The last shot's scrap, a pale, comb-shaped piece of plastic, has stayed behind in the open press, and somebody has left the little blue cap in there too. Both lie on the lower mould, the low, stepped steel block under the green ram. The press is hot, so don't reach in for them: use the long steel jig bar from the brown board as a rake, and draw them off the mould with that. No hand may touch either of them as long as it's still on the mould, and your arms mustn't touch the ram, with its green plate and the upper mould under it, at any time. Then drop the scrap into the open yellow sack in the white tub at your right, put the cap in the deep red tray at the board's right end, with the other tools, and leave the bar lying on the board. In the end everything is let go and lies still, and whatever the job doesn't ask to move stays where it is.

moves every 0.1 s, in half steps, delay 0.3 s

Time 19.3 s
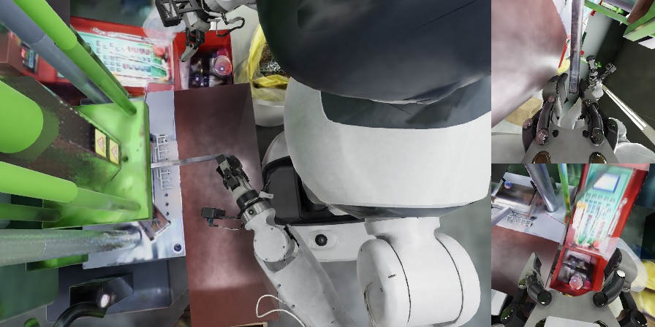C579 R449700364427560467460501592121e569687369 L483712292448522583464407501019e558669178

L504500500
L506500500
L506500502
L502496502
L498490504
L498490504
L498490504
L498490504
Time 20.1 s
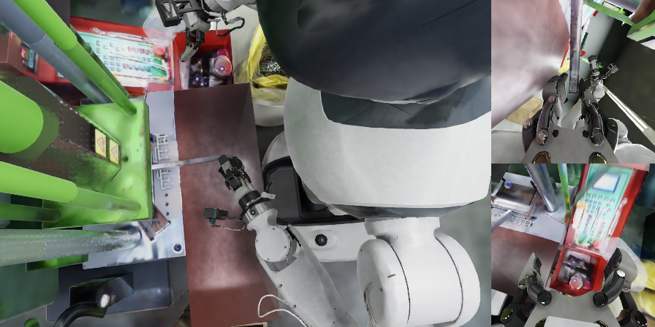C579 R449700364427560467460501592121e569687369 L484713292448523583462407502019e559669178

L498490504
L498490504
L498492502
L498494502
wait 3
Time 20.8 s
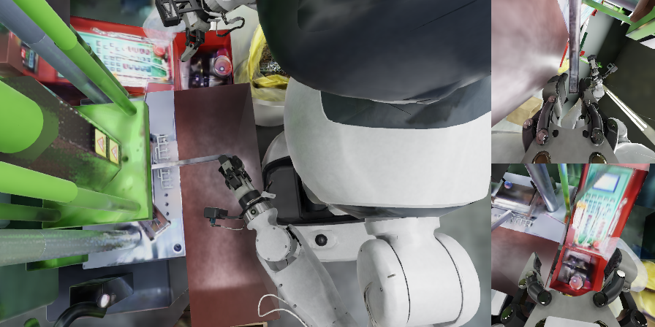C579 R449700364427560467460501592121e569687369 L484713292448522583463407502019e559669178

hold
L502500502
L508500504
L524500507500502498490
L540500510500504498490
L560502511500508498490
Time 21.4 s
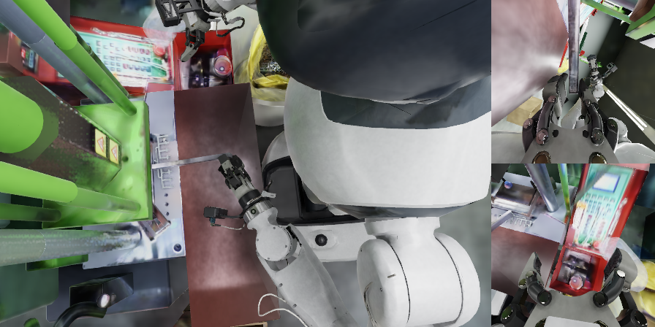C579 R449700364427560467460501592121e569687369 L485712292448522583463407502018e559669178

L567504512500510498490
L548506508500508498490
L542506506500506498490
L542506506498506500490
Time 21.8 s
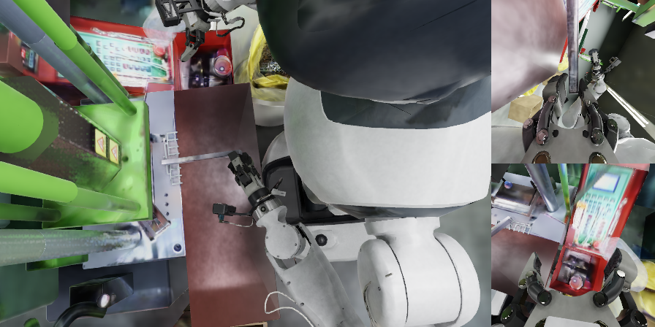C579 R449700364427560467460501592121e569687369 L492712294451522584464407503018e561668177

L544504506500506498490
L534502506e518496499
L530504504498504498490e518498501
L524504503
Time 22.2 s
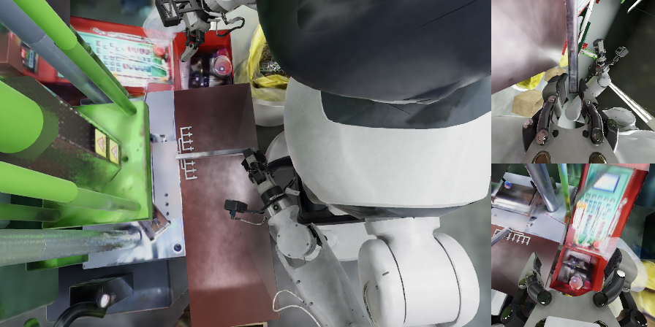C579 R449700364427560467460501592121e569687369 L500712296455522586464407504018e563667176

L518504501
L514504501500502498490
L516504501
L516504501
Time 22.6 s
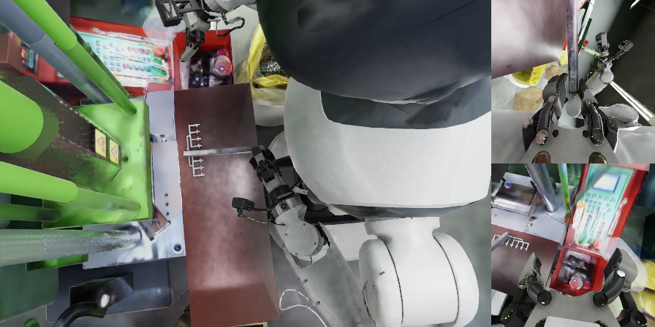C579 R449700364427560467460501592121e569687369 L506712297457522587464407505018e566666176

L516506501500502500490
L514506501
L510506501
L506504498
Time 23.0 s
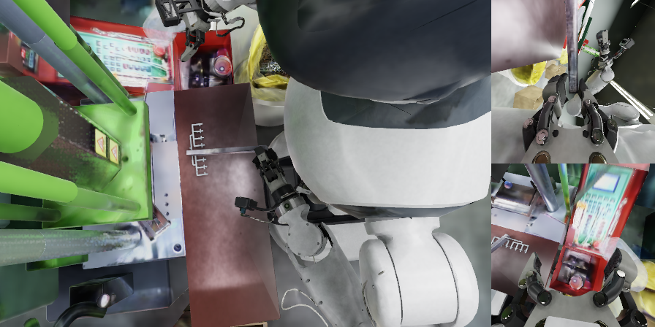C579 R449700364427560467460501592121e569687369 L508712297457521588464407505018e567666176

L504504498
L504504498
L504504498
L504504498
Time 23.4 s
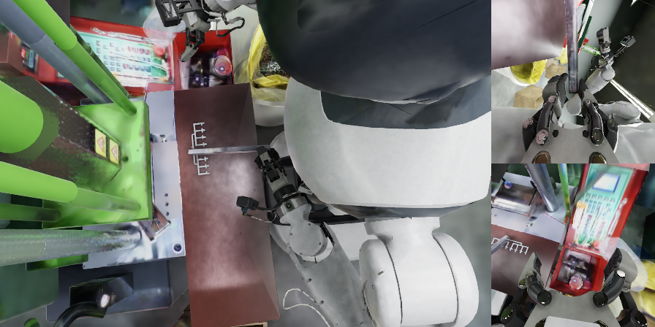C579 R449700364427560467460501592121e569687369 L509712298458521588464407505018e567665176

L504504500
L502504500
L502504500
hold
L496480494500500502490
L491458487500500506490
L463454476504498508490
L440462469505494510490
L434472465503494512490
L434480465501494510490
L430486462504494508490
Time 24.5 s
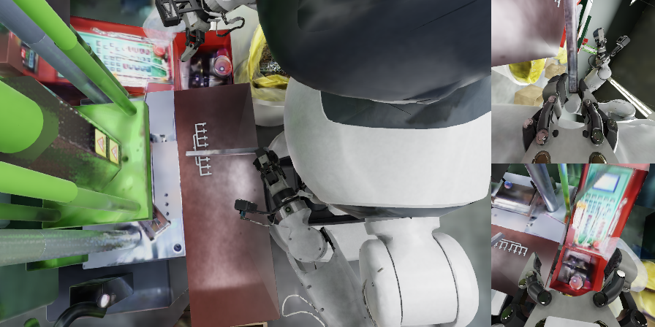C579 R449700364427560467460501592121e569687369 L506707294457520588465406505018e566662173

L428486462504494508490
L426488464502494508490e492508504
L424488466501494510490e492512508
L424488468504494508490
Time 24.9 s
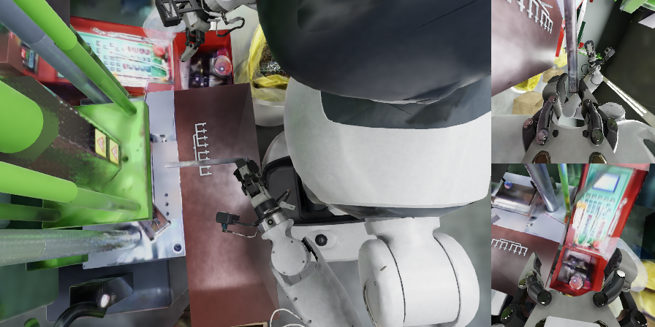C579 R449700364427560467460501592121e569687369 L494705287453517587469405502018e563661172

L423488474504496508490
L419488480504496508490
L419490482502496508490
L421492486502496508490
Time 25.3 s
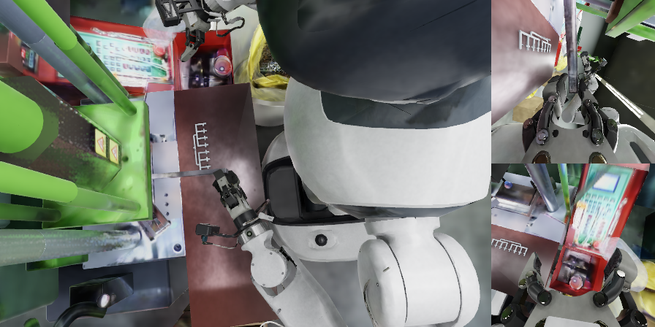C579 R449700364427560467460501592121e569687369 L480705281450515585472404500018e561662173

L426490490502496508490
L438490495502498506490
L450490495e483522521
L462488496e491518518
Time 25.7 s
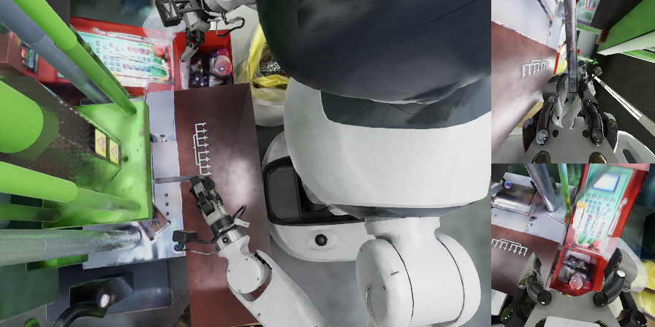C579 R449700364427560467460501592121e569687369 L466706277448513584475403499018e555666176

L466488496502498506490
L472490499
L472488499
L476486499
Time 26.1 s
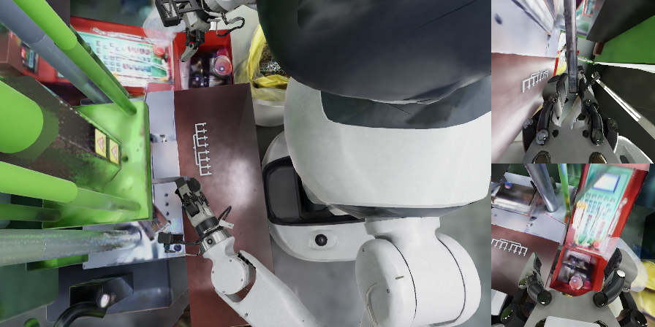C579 R449700364427560467460501592121e569687369 L458706276447513584475403499018e552670179

L480488499
L482486499
L482488499
L482488499
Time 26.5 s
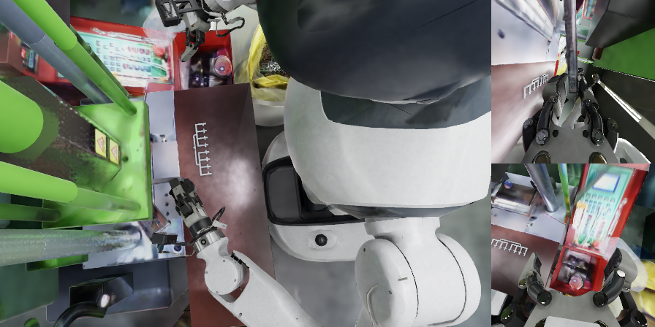C579 R449700364427560467460501592121e569687369 L455707276447513584476403499018e550671180

L482488499
L486486499
L490486499
L492486500
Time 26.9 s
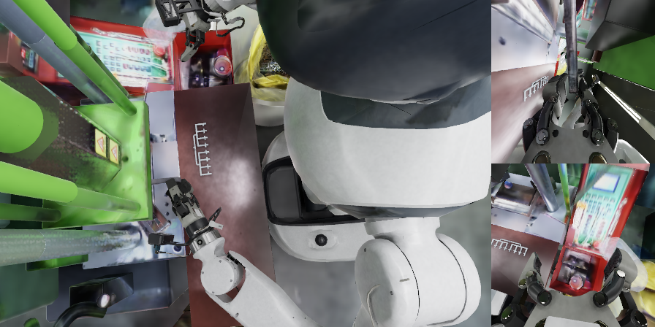C579 R449700364427560467460501592121e569687369 L453707276447512584476403499018e548671181

L494486500
L496488500
L498492502
L498496500
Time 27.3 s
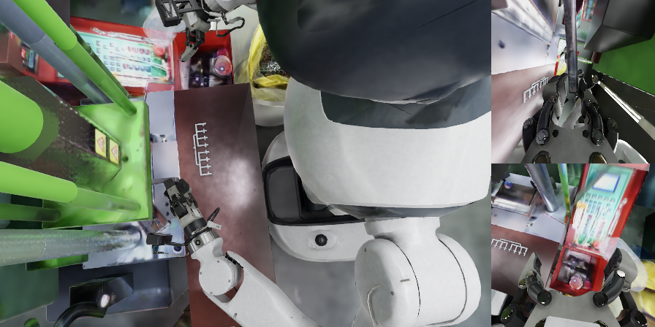C579 R449700364427560467460501592121e569687369 L452707276447512584477403499018e548672181

hold
hold
hold
hold
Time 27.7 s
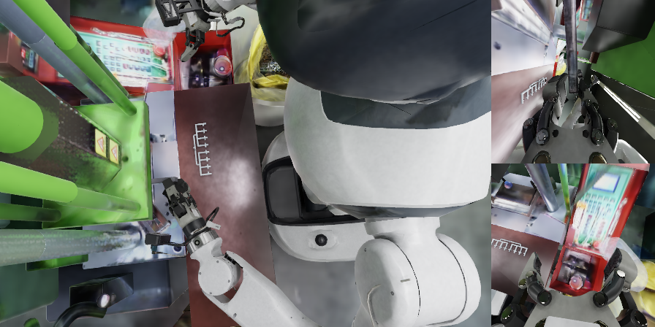C579 R449700364427560467460501592121e569687369 L451705276447511584477403499018e548672181

L492502500501498490490
L484506499501498478490
L502504500501500482490
L524504503501500490490
L546508502500500494490
L556508501500502494490
L558508501
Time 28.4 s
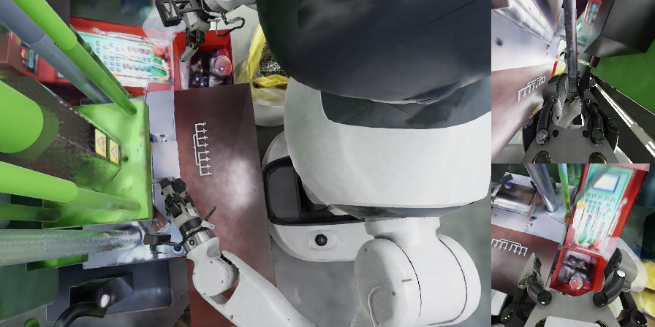C579 R449700364427560467460501592121e569687369 L451705276447516584468405497018e547671181

L558506501
L560506503498500496490
L560506503e541486488
L560512503e540490492
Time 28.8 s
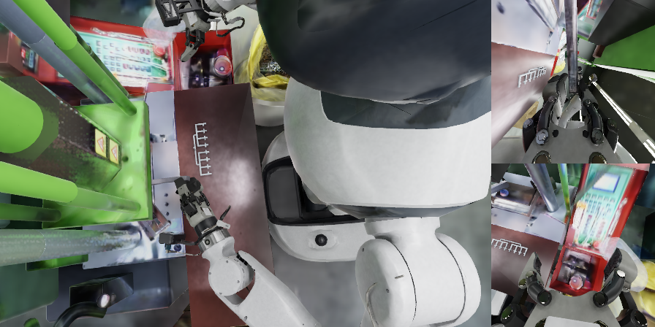C579 R449700364427560467460501592121e569687369 L459705276448516584465406497018e552669178

L556516501498500496490
L554516501
L558518503
L558524503
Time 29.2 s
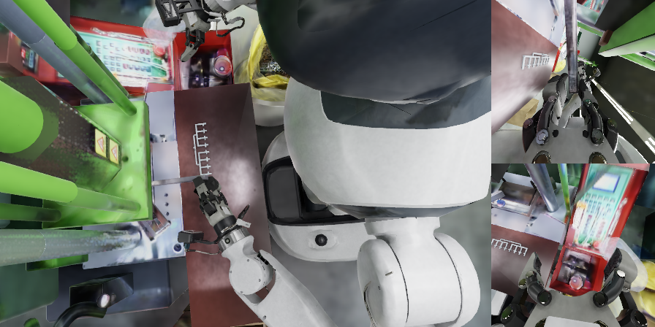C579 R449700364427560467460501592121e569687369 L470706277448517584464407497018e560666176

L558530503
L562526503
L574528504
L582522506
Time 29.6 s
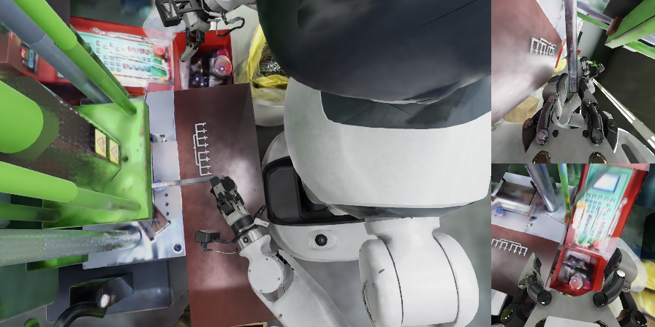C579 R449700364427560467460501592121e569687369 L480708277448517584464407497018e565663174

L586518506e540476494
L564514503e532484498
L554512501
L550510499
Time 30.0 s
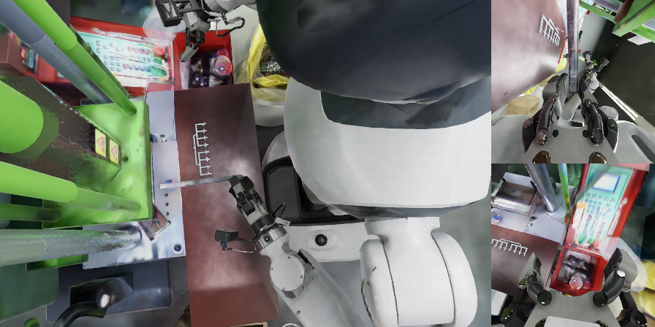C579 R449700364427560467460501592121e569687369 L494710278448517584465406497018e571659172

L552508503
L544508504
L536508504
L532506502
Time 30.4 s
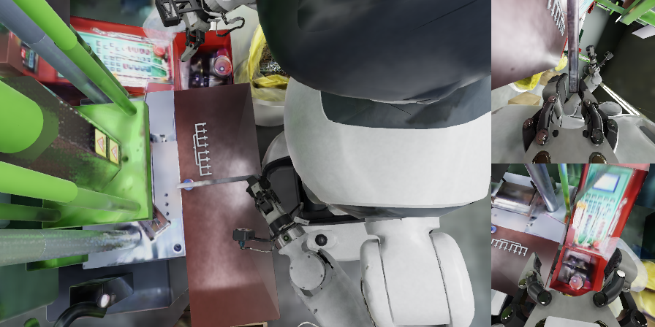C579 R449700364427560467460501592121e569687369 L504711279448517584464407497018e575656171

L528506501
L524508501
L520508501
L520508501
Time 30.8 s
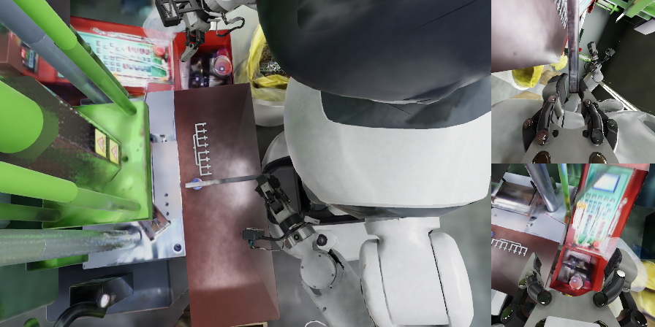C579 R449700364427560467460501592121e569687369 L509711279448517584464407497018e577654171

L520508501
L520506501
L518506501
L514506501
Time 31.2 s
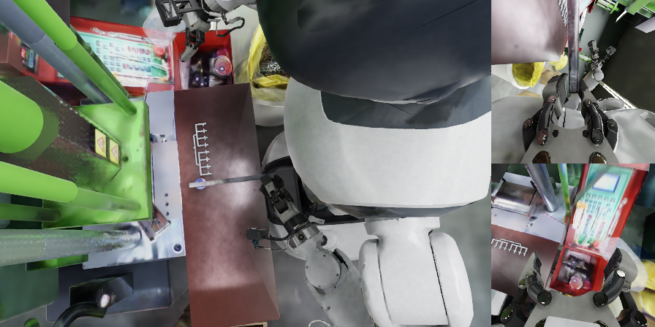C579 R449700364427560467460501592121e569687369 L511711279448517584464407497018e578653171

L510508501
L510508501
L510508501
L506506500
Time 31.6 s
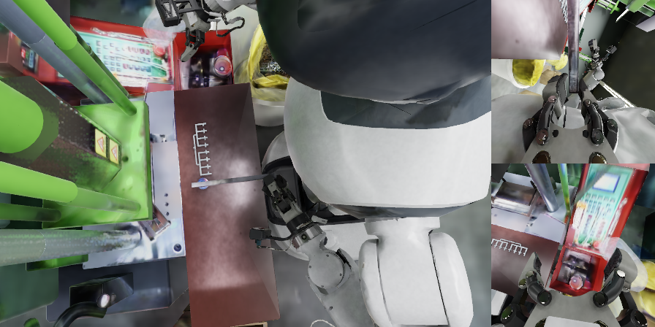C579 R449700364427560467460501592121e569687369 L513711279448517584464407497018e578653171

L504506500
L504506500
L504504498
L502504498
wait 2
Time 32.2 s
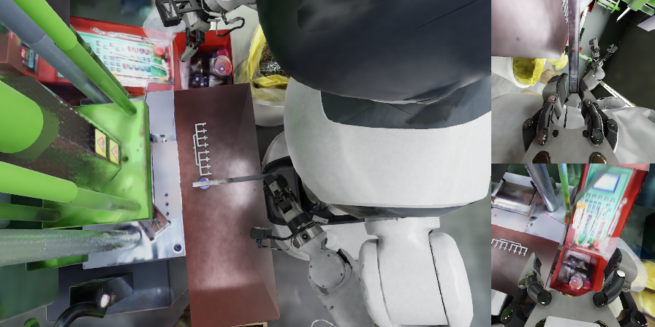C579 R449700364427560467460501592121e569687369 L514711279448518584464407497018e578653170

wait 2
L500488494498504502490
L501476486498506504490
L496466464491518510490
L493460446485528517490
L484478431479534521490
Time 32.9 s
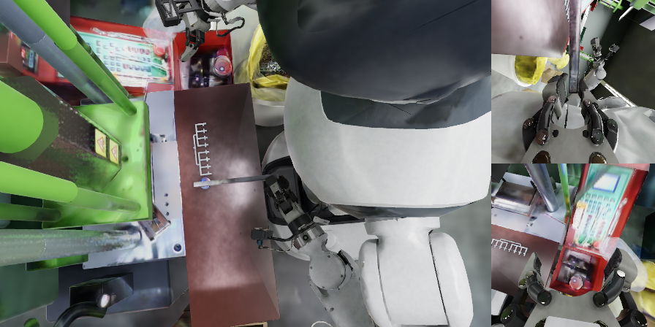C579 R449700364427560467460501592121e569687369 L515712278450520584463407500018e577650169

L484496429477536519490
L480506425477536519490
L480506425477538519490
L478506425477538519490
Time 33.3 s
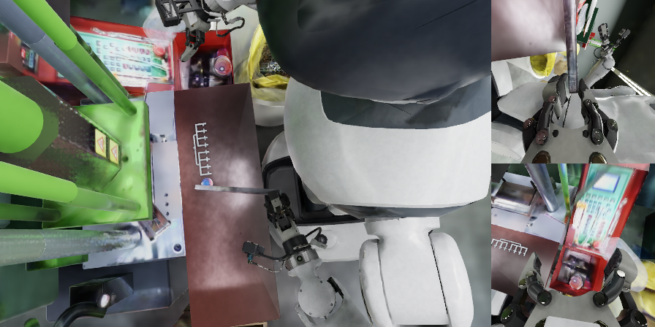C579 R449700364427560467460501592121e569687369 L515709267467527590472406518018e569637162

L478506425477538519490
L478506427477538521490
L478506427477538521490
L478508429477536521490
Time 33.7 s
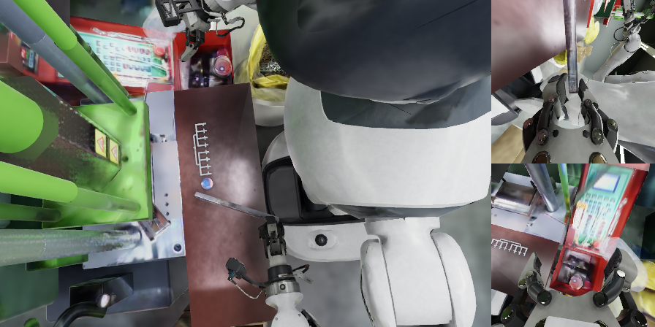C579 R449700364427560467460501592121e569687369 L514712251489540591489409539018e563629159

L475510433477536521490
L475512447479534525490
L474512459480532531490
L478514465482532533490
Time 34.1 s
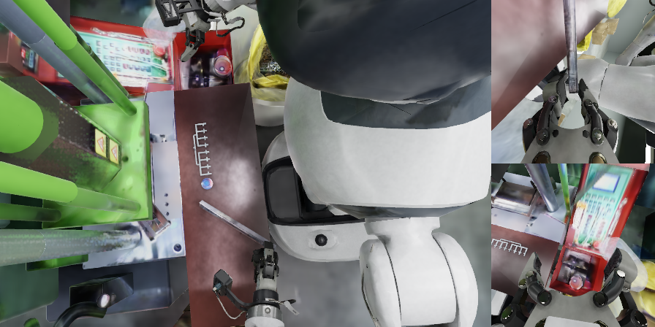C579 R449700364427560467460501592121e569687369 L512716235508556582512417555018e561628158

L478514469482532533490
R507504486500498498494 L477514473482530533490
R513508475502496498494 L479516473482530533490
R531518442502490494480 L481518471482532533490e506504500
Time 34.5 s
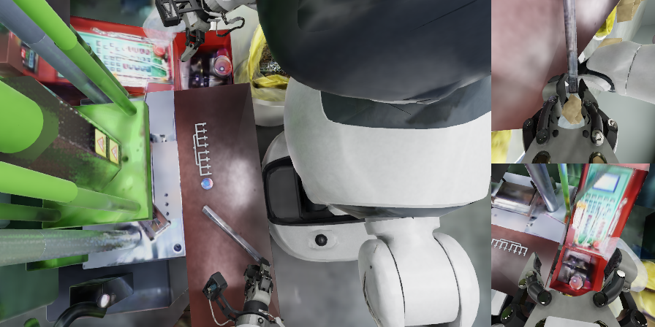C579 R449700364427560467460501592121e570687369 L508720225514571569541432561018e561629159

R544526414505486490483 L482518469480532533490e506502500
R556532393505482488471 L483518477484526535490
R560534385505480488480 L483516481486524537490
R562534383503480488470 L485514485488522539490
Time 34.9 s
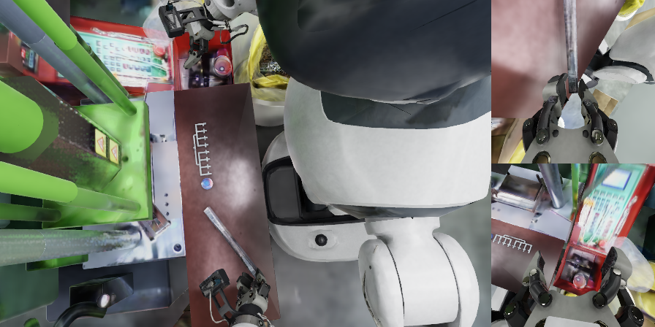C579 R453702357430563466456500590105e572686367 L504724218510582556568453557018e561629159

R562534381503480488479 L485514489488522539490
R554536381503482488473 L492514494490520534490
R544538376503484488483 L494512496492516530490
R516540385500488492487 L500514500497510518490
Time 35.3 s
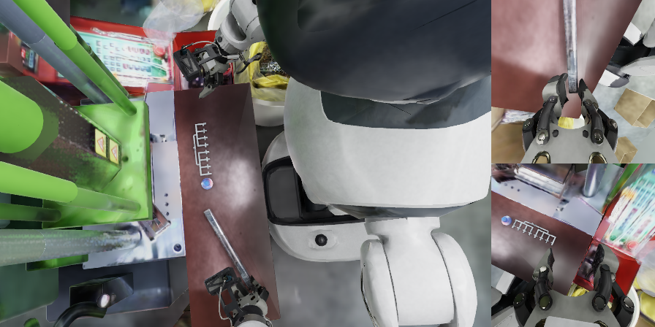C579 R463708338439569461446500584075e579684363 L500728214495588547584478550018e561624158

R490544391498492496495 L504516504500506506490
R480532423 L502512504500502502527
R485520449 L502502504500502500527
R491508480 L500498504502502500521
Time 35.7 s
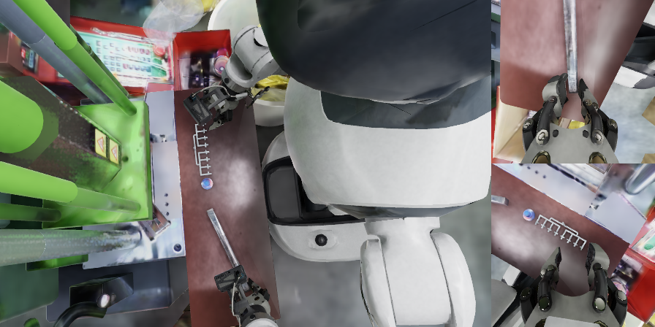C579 R471717315448575458438501578047e580684358 L497731212481589542591500542018e560618158

R496502492 L500498504502502500505
hold
L498498504
L498498504
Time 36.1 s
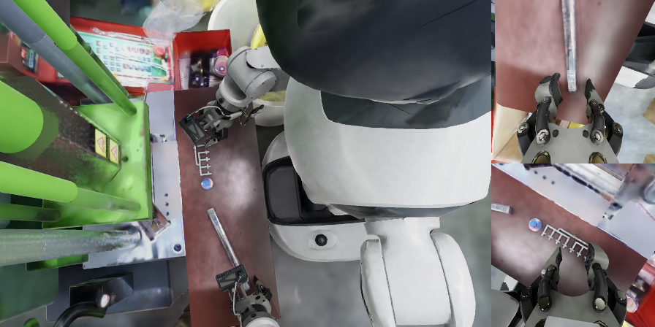C579 R468722305450574456436502577045e575687354 L498732212481588543591500541043e560620158

L498496502
hold
hold
hold
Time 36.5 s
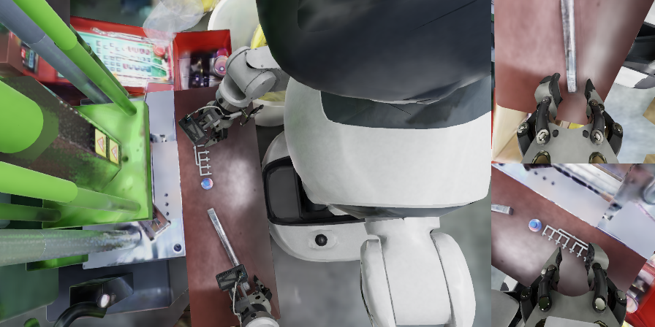C579 R468722305449574456437502577045e575687354 L498732212481588543591500541043e560621158

hold
R492512494500500500495 L502490494
R485522487500500500495 L505478488
R477532481500500500489 L513452475
R473538479500500500492 L522432465
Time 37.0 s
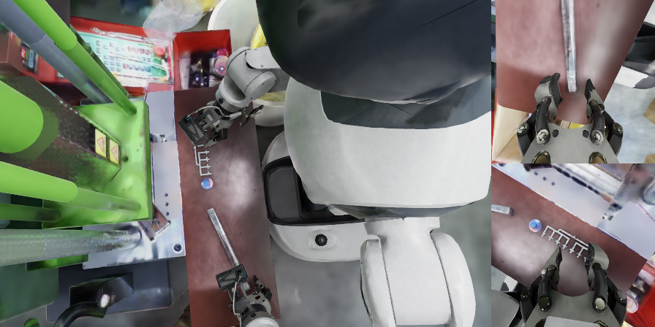C579 R468722304449574456437502577044e575687353 L498732212481588543591500541043e560618158

R479530483500500500492 L524424455496502498506
R487518489 L522422453496500498506
R492508494500500500468 L516444465496500500505
R498502498500500500469 L511464475
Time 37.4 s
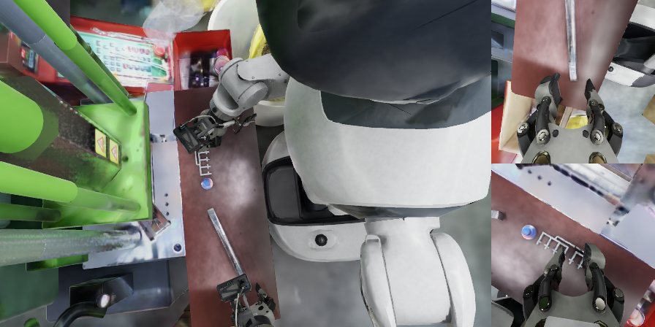C579 R464728301449574456437502577033e571689352 L499720208480588544591500541044e554600160

R500500500500500500482 L507484490
L502496494
hold
hold
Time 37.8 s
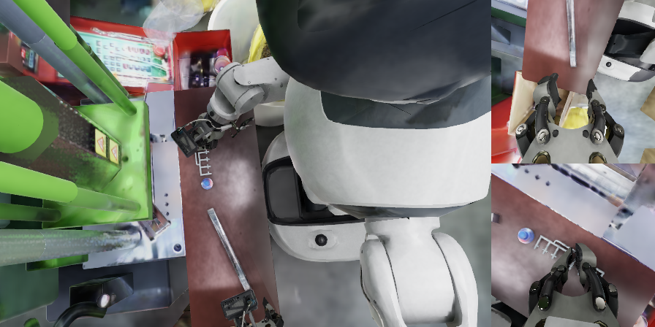C579 R462730300449574456437502577004e569690351 L502710202481588543592500540049e551584167

R504486504
R508472506
R515448525500498500496
R524432545500496498496
R522452587504492498496
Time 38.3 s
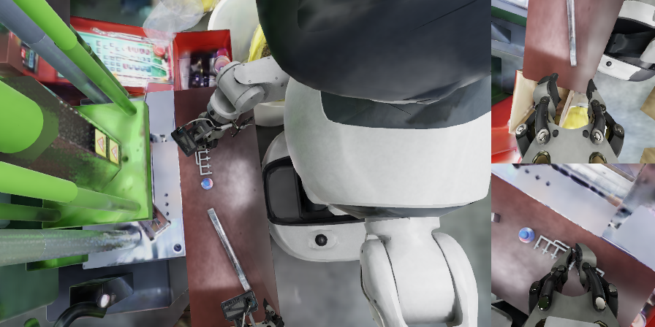C579 R463729300449575457437502577004e570690352 L502710201481588543592501540049e552583167

R518480617508488496496
R517498637514486493496
R515496637514486493496
R515498637512486493496e496466618
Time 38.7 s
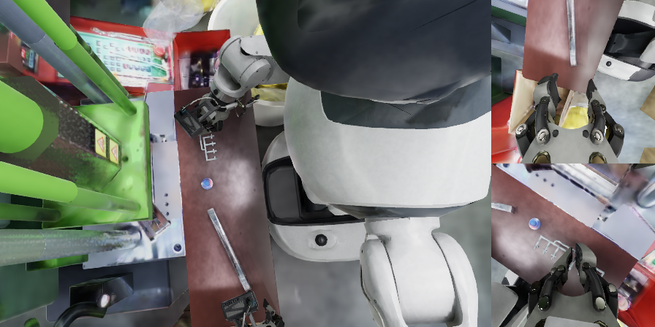C579 R467719311454576454432504574004e572688357 L502710201481588543591501540049e552583167

R517500637512486493496e501448632
R527508642516486493496
R533508636514488493496
R547516629512492493496e538420578
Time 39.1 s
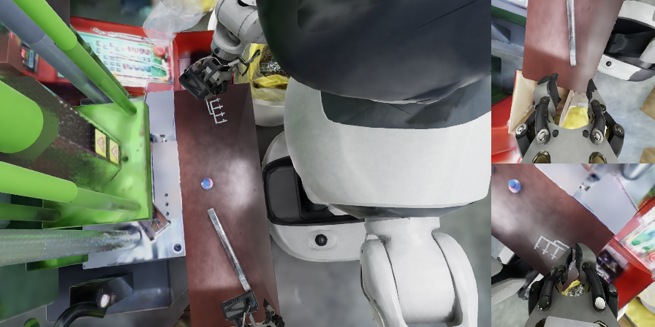C579 R471717336463580453425504566004e572684374 L502710201481588543591501540049e552583167

R554520625512494493496e545414568
R572532616513494489496
R577534608511498491496
R583538598508502492496e558426509
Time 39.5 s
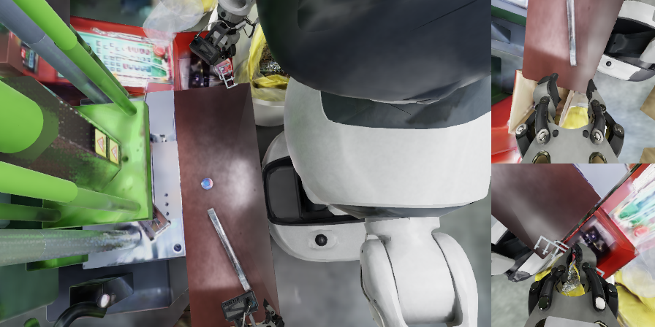C579 R478719361470585457420502560004e577672390 L502710201481588543591501540049e552583167

R587540591506506494496e552392533
R599544591509502490496
R599546591509502488496
R596544589507502490496e519424515
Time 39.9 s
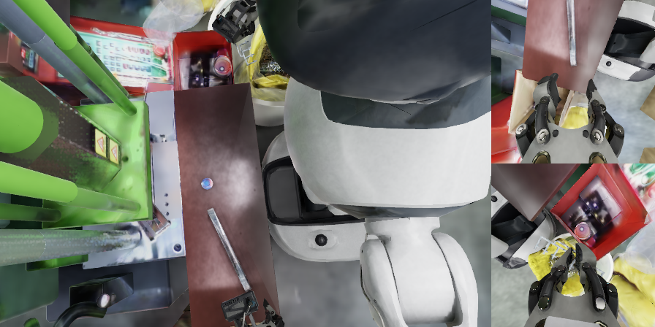C579 R492725381473588461419501559004e587659394 L502710201481588543591501540049e552583167

R596544587507502490496e513438513
R594558577509502490496
R589570567509504490496
R578582544507506490496e487482519
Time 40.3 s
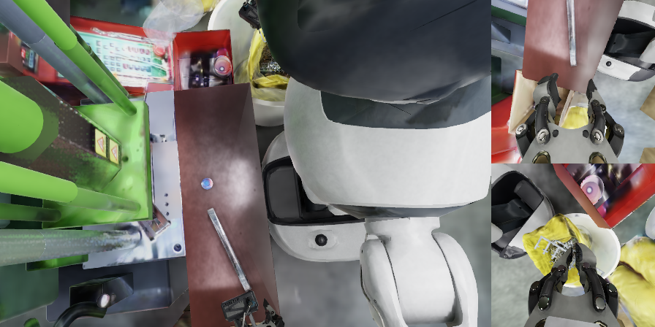C579 R508733396476590465420501560004e593643397 L502710201481588543591501540049e552583167

R567586529506504492496e477488527
R551564515504498492496
R532542508502500494496
R508518504
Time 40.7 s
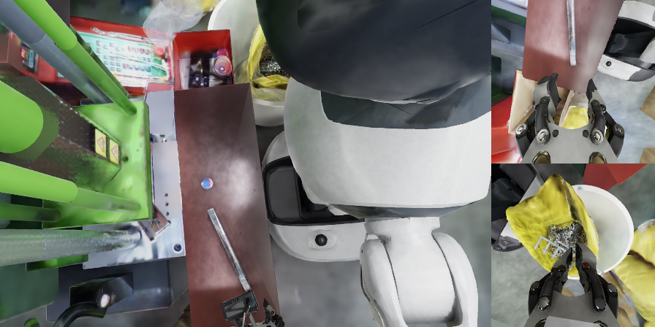C579 R525748410480594472422501562004e593638399 L502710201481588543591501540049e552583167

R500506500
hold
hold
hold
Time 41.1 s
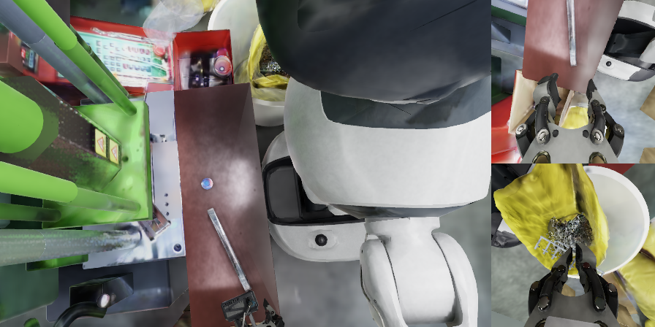C579 R531756412483595474422503562004e591639401 L502710201481588543591501540049e552583167

R498498500500500500536
R498498500500500500536
R498500500500500500528
R500500500500500500509
hold
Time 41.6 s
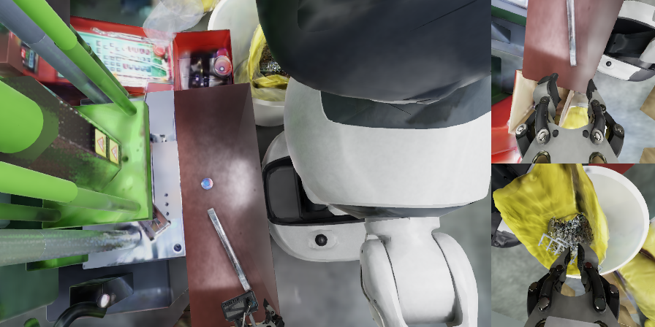C579 R531756412483595474422503562021e591639401 L502710201481588543591501540049e552583167

hold
hold
hold
R492488496
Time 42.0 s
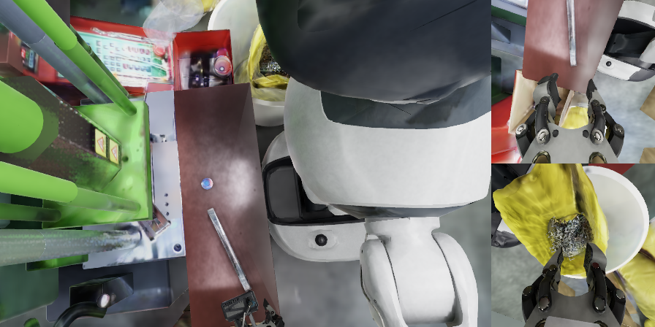C579 R531756412483595474422503562039e591639401 L502710201481588543591501540049e552583167

R484478491498500502500
R465452480496498504507
R453432472496498504507e502468506
R438416463494496506511e502464508
R436410459494494506508
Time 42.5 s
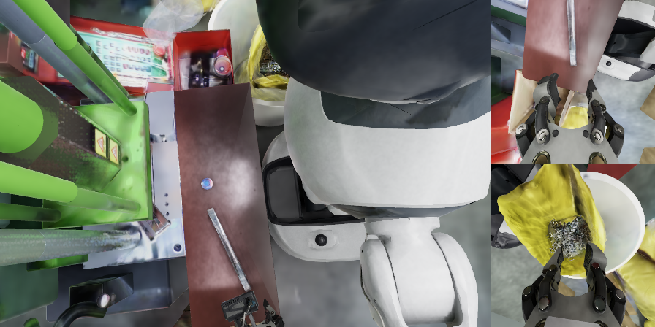C579 R528752410482595473421503562041e591638401 L502710201481588543591501540049e552583167

R428414450496494508509
R429422438496494506506
R430440422494494504505
R428452412496492506500
